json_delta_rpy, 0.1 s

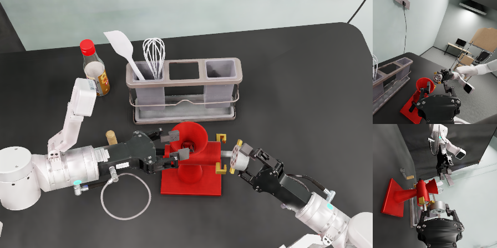R 399 -102 152, 68 71 16, 2 -25 97, 46. L 409 22 218, 19 -97 -16, -89 -24 39, 44. Camera 100 42 841, 49 -6 -87, -13 -99 0

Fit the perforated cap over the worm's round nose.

{"right": {"position": {"x": 2.2, "y": -2.3, "z": -6.3}, "rotation": {"roll": -1.8, "pitch": -0.1, "yaw": 0.8}, "grip": 0.00}, "left": {"position": {"x": 5.0, "y": 8.1, "z": -4.8}, "rotation": {"roll": 0.9, "pitch": -0.7, "yaw": 1.6}, "grip": 0.63}}
